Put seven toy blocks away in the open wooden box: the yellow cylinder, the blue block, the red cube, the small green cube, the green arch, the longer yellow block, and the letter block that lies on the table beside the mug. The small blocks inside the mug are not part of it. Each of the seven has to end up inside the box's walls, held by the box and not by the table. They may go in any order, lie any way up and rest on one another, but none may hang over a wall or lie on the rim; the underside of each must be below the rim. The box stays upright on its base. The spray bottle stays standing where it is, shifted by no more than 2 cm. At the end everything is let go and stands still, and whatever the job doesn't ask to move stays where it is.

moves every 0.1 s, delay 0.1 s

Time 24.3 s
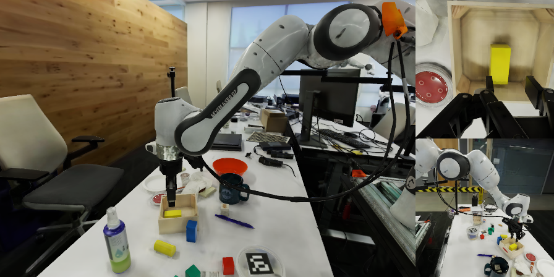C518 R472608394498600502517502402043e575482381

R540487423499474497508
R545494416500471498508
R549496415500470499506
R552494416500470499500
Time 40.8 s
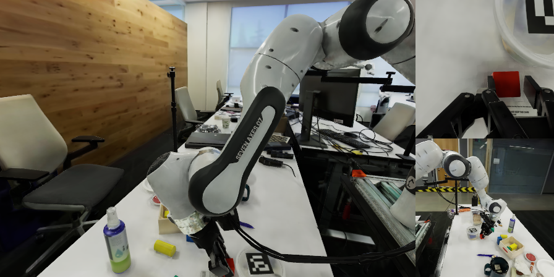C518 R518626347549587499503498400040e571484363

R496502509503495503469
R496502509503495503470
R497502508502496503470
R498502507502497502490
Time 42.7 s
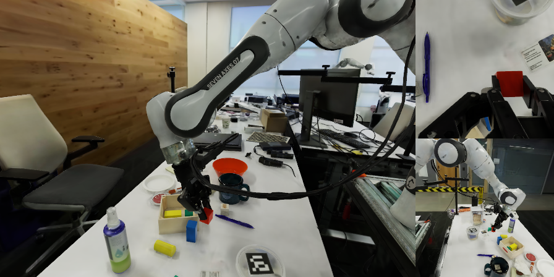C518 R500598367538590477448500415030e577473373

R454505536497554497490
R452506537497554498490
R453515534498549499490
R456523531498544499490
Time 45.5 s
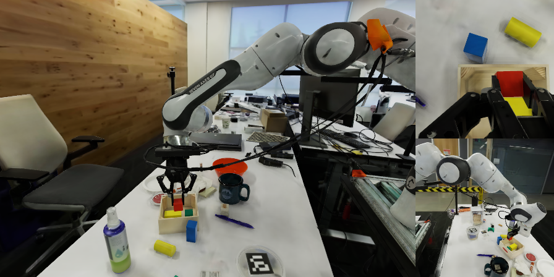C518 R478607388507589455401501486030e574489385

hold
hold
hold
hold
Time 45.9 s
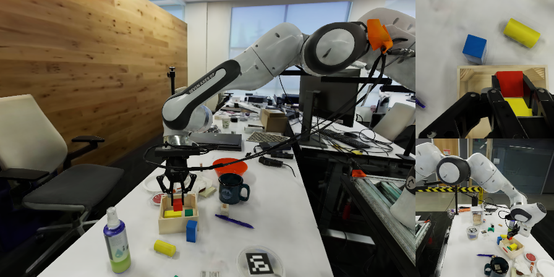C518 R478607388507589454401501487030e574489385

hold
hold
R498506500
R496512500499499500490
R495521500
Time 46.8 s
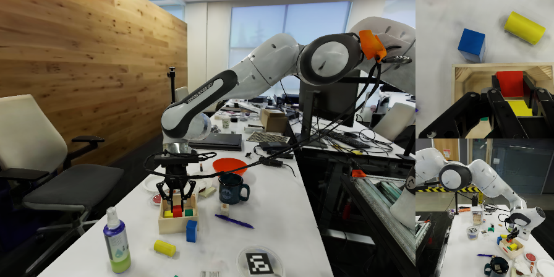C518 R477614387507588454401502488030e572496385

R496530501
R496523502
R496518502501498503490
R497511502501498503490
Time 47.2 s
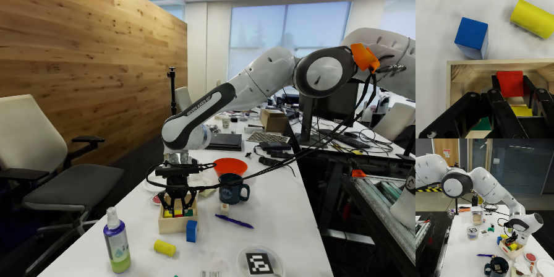C518 R478622387509588453401503488030e571502385

R498506502501498503490
R498503502501498503514
R498502503500498503514
R498501502500498503514
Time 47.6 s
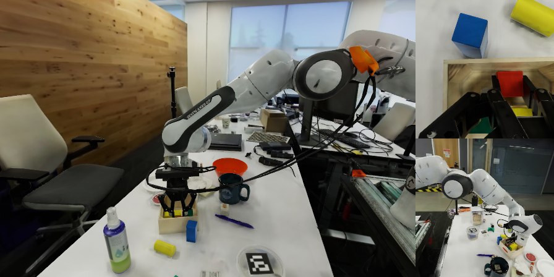C518 R478624387508588454401503488033e571503385

R498501502500498503509
R498501502500498503500
R498502502500498503500
R498501502500498503500
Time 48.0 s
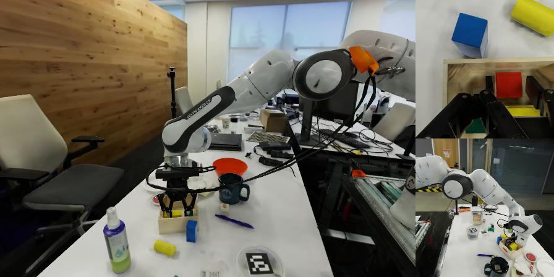C518 R478624387508588454401503488044e571503385

R499501502
hold
hold
hold
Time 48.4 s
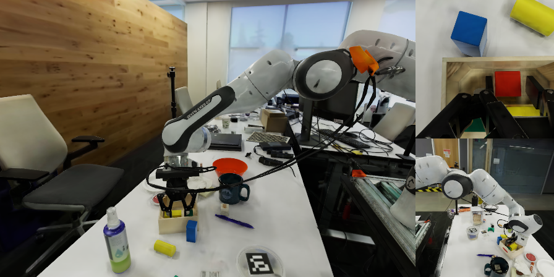C518 R478624387508588454401502487044e571503385

R503486500
R506471499
R515453497
R523439495
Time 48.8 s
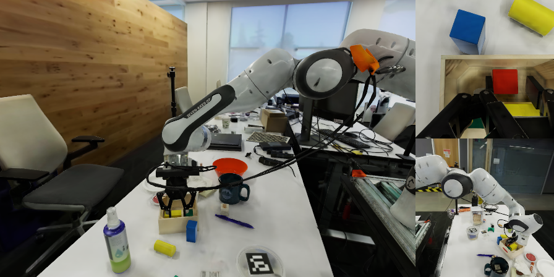C518 R477624388507589454401500486044e571503385

R524437497501501499500
R523442499
R535460507508504499500
R547478516513506499500
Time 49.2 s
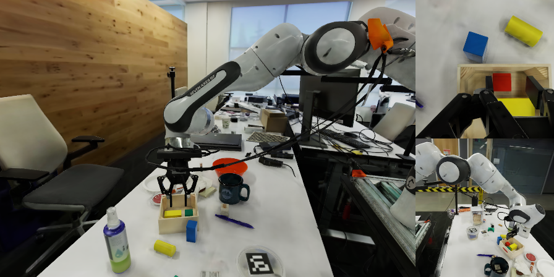C518 R479607388505589455401499487044e575487384

R571491524521510499509
R591495528526512498509
R603493528528512497507
R608488526528512497500
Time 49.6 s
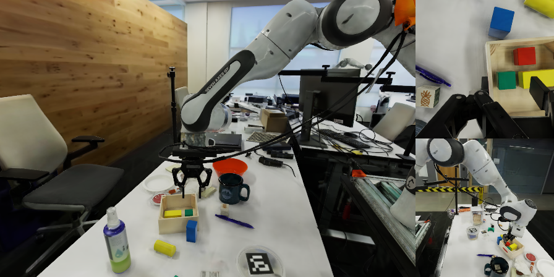C518 R492607399499596473400498496053e580471380

R593485518523510497500
R576484511518508497500
R550485502511505498500
R530488498506503499500
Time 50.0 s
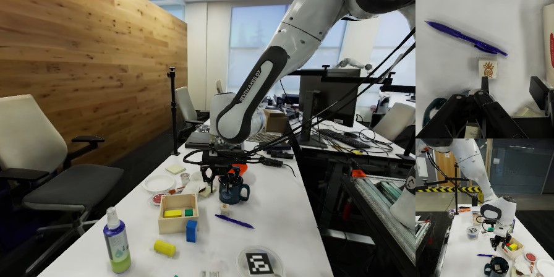C518 R515607407500600495400500506053e587458372

R514498497503501499500
R506507499
R502511500
R500514500
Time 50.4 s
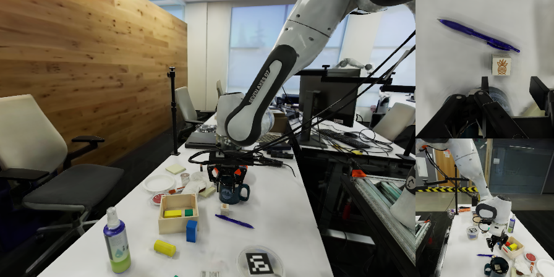C518 R519607407500600498400500507053e589456370

R499511499
R498507499
R497503498
R496501497
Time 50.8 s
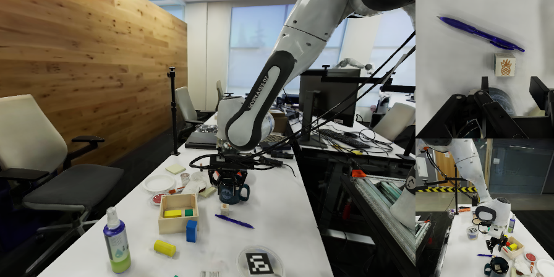C518 R520609407501600499400501507053e587457371

R496500497
R497501497
R497501497
R498501497
R498501497
R498501497
R498501497
R498501497
R498501498
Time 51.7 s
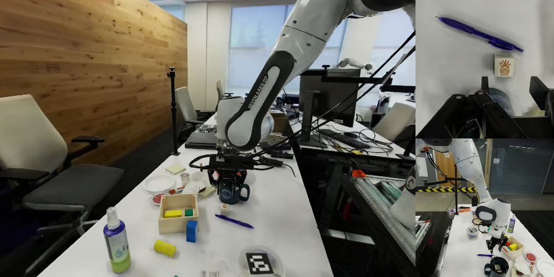C518 R520609407500600499400500507053e587458371

R498501499
hold
hold
hold
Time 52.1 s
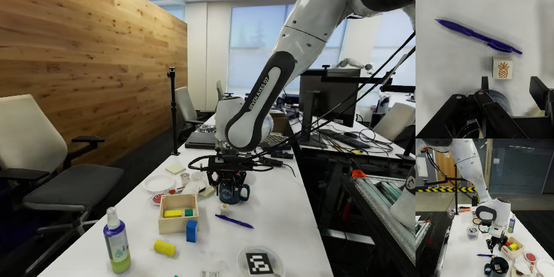C518 R519610406501600499400501507053e587458371

hold
hold
hold
hold
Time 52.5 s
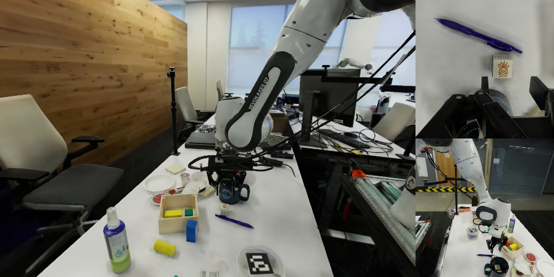C518 R519610407501600499400501507053e587458371

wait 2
R499507500
R497515501
R495526501
R494534501
R495538501
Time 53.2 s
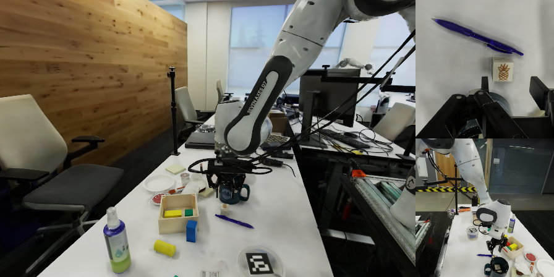C518 R518613407501600499400501507053e585461372

R496538501
R497531501
R498523501
R498513500
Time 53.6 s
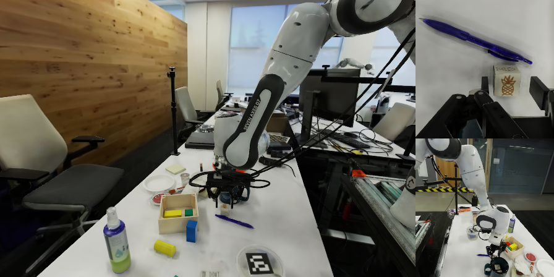C518 R519624407502600500400502507053e580468373

R498505500
R498501499500500502460
R498499499500500502460
R499499499499500501460
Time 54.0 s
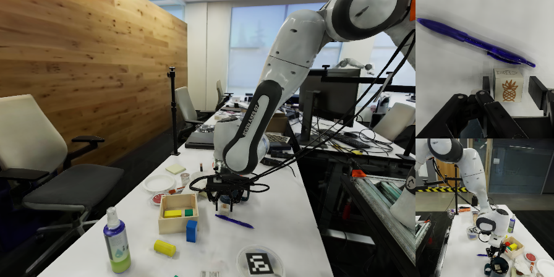C518 R518626407502600500400502507051e579470374

R501499499499500501460
R501499500499500501468
R501499500499500501469
R501499500499500501469
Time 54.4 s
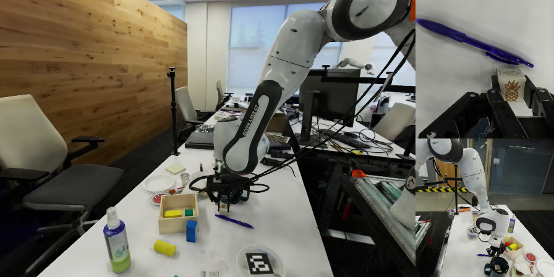C518 R518626407501600500400501507031e579470374

R501499500499500501469
hold
hold
hold
hold
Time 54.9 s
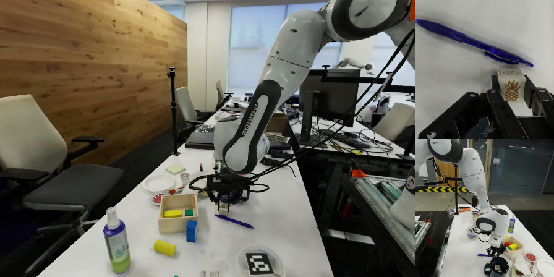C518 R518626407501600500400501507031e579470374

R505487498
R510474496
R512456493
R513440489500499500490
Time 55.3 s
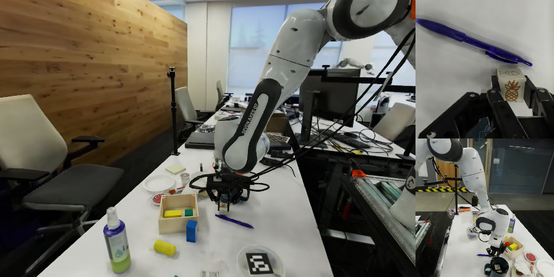C518 R518625407500600500400500507031e580468374

R495430482500496499490
R479426474500494498490
R452439467500491497490
R432456466501490497490
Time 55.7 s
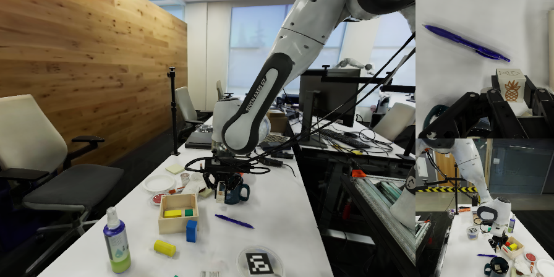C518 R512608402498600498400498503031e586459370

R422477468502490497490
R419493472503490496490
R430514480504492496490
R441529486504494496490
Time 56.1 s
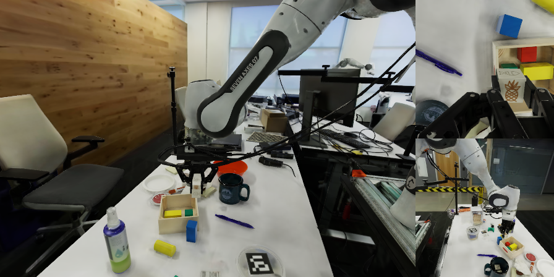C518 R490596390497600497400497491031e584461365

R461534495504497496490
R476531501504499496490
R487520504503500496490
R493508503503501497490
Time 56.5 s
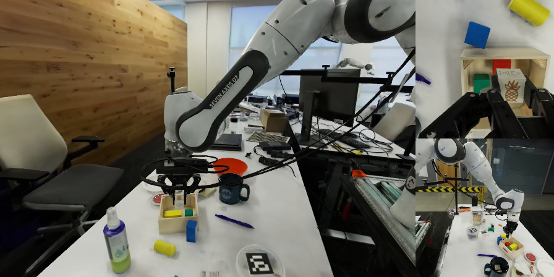C518 R479605387498600497401498487031e576472364

R496500503503501497490
R499497503503501497490
R500497502503501497490
R502499503503501497490
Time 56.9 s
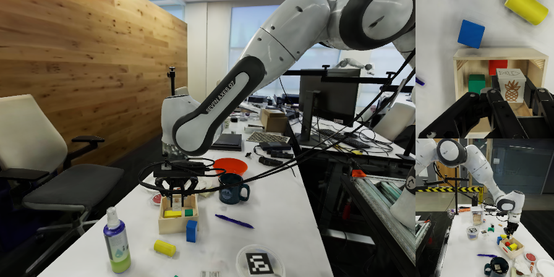C518 R477606387498600497401497486031e575475364

R502499503503501497490
R502499503503501497490
R502499502503501497490
R502499502503501497490
R502499502503501497490
R502499502503501497490
R502499502503501497490
R502499502502501497490
hold
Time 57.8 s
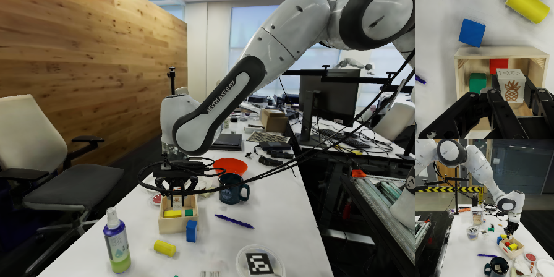C518 R478606388499600499401499487031e575475364

hold
hold
R500502501
hold
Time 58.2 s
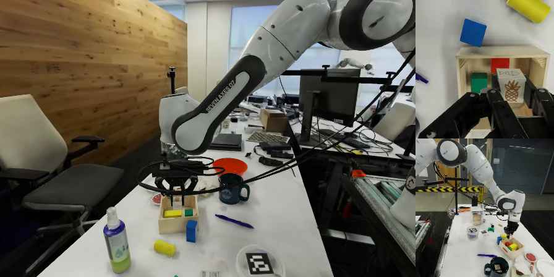C518 R478606388500600499401500487031e575475364

hold
hold
hold
hold
R498506500
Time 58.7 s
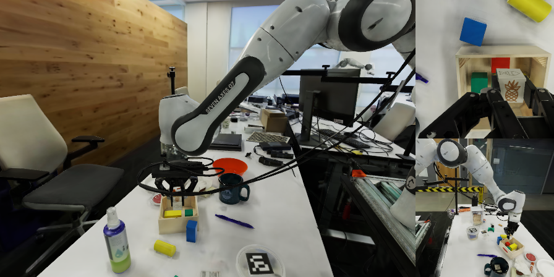C518 R478606388500600499401500487031e574476364

R496513500
R494522501
R493528501
R494530501
